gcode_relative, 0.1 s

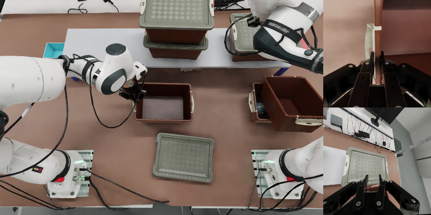R 510 -369 432, 41 -49 -77, -1 -85 53, 39. L 301 181 138, -17 -6 -98, -2 -100 6, 11. Camera -43 32 1036, 32 2 -95, 0 -100 -3

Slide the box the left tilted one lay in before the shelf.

T1 G91 G1 X0.0 Y0.0 Z0.0 A0.0 B0.0 C0.0 S39.7
T2 G91 G1 X0.1 Y0.2 Z0.6 A0.0 B0.0 C0.0 S0.6
